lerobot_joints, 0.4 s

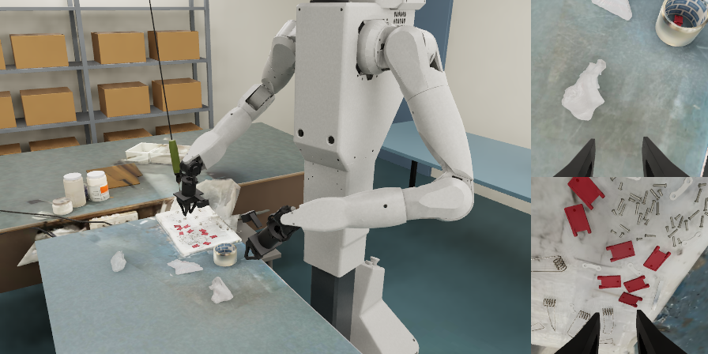R joints 39 -46 -7 95 54 -3 61, 225 -575 95, -2 -19 -98, 100 2 -2, 27. L joints 10 33 -56 -100 -1 29 37, 360 -59 160, 6 -66 -75, -100 -9 -1, 34. Torso joints -65. Base. Head -55 55. Camera 1243 872 882, -67 -66 -34, -70 71 0
{"right_j1.pos": 38.7, "right_j2.pos": -46.0, "right_j3.pos": -7.5, "right_j4.pos": 95.3, "right_j5.pos": 53.9, "right_j6.pos": -3.2, "right_j7.pos": 61.2, "right_grip.pos": 30, "left_j1.pos": 10.4, "left_j2.pos": 33.3, "left_j3.pos": -56.2, "left_j4.pos": -100.1, "left_j5.pos": -0.6, "left_j6.pos": 28.9, "left_j7.pos": 36.7, "left_grip.pos": 38, "t1.pos": -65.0, "forward.pos": 0.0, "left.pos": 0.0, "turn_left.pos": 0.0, "pan.pos": -55.0, "tilt.pos": 55.4}

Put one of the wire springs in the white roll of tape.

{"right_j1.pos": 39.3, "right_j2.pos": -48.0, "right_j3.pos": -8.6, "right_j4.pos": 91.2, "right_j5.pos": 55.4, "right_j6.pos": -1.2, "right_j7.pos": 58.5, "right_grip.pos": 32, "left_j1.pos": 10.4, "left_j2.pos": 33.3, "left_j3.pos": -56.2, "left_j4.pos": -100.1, "left_j5.pos": -0.6, "left_j6.pos": 28.9, "left_j7.pos": 36.7, "left_grip.pos": 38, "t1.pos": -65.0, "forward.pos": 0.0, "left.pos": 0.0, "turn_left.pos": 0.0, "pan.pos": -55.0, "tilt.pos": 55.4}
